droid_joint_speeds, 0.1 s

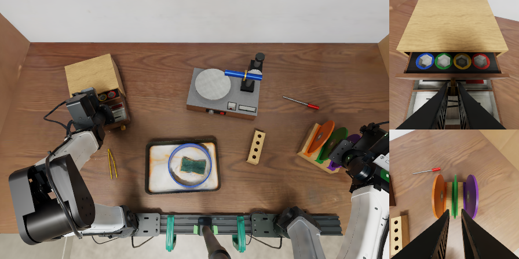R joints -38 58 42 -37 -4 -5, 224 -415 163, 51 -34 -79, -55 -84 1, 22. L joints 18 96 43 9 0 -1, 394 388 74, 68 24 -69, 35 -94 1, 16. Camera 64 35 786, 34 0 -94, 0 -100 0

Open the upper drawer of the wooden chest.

[0.00, 0.00, 0.00, 0.00, 0.00, 0.00, 0.75, 0.01, -0.03, -0.03, 0.00, 0.01, 0.01, 0.95]
